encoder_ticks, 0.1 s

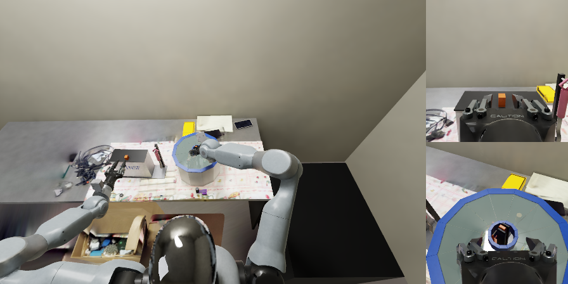R joints -120 -71 80 86 142 -20 25, 675 7 218, 60 25 -76, 39 -92 1, 84. L joints 89 17 -25 -104 -101 -28 -9, 603 439 240, 98 -9 -20, -9 -100 0, 39. Camera -51 -62 1164, 64 -2 -77, -5 -100 -2
678,1237,2955,3023,3665,1823,2332,84,3059,2247,1766,860,901,1726,1946,39

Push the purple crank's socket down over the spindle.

745,1301,2956,3124,3665,1808,2340,85,3059,2247,1766,860,901,1726,1946,40
